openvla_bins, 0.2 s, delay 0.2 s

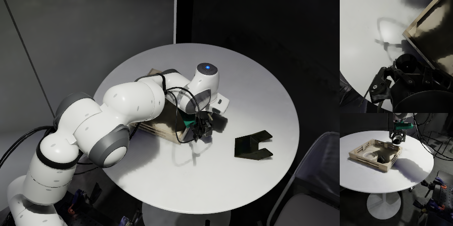R 129 63 1419, 2 61 79, -31 -75 58, 73. Camera 1220, 0 -61 -80

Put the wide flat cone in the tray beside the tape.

116 119 131 128 130 131 100
